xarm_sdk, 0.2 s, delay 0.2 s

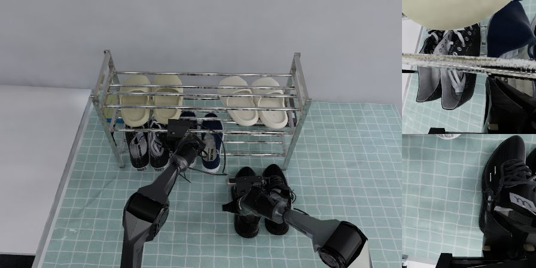R 297 -24 74, 31 8 -95, 15 -99 -4, 10. L 494 198 138, 49 28 -82, 10 -96 -26, 8. Camera -191 85 1126, 60 3 -80, 4 -100 0
right.set_servo_cartesian([297.3, -23.9, 74.4, -177.9, -18.5, 8.2])
right.set_gripper_position(86)
left.set_servo_cartesian([494.0, 198.2, 138.0, -162.4, -30.2, -3.0])
left.set_gripper_position(65)

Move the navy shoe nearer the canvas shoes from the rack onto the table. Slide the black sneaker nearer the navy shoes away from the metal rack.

right.set_servo_cartesian([294.7, -23.2, 85.0, -176.8, -18.7, 7.8])
right.set_gripper_position(0)
left.set_servo_cartesian([489.1, 198.4, 149.6, -162.8, -30.7, -2.3])
left.set_gripper_position(0)
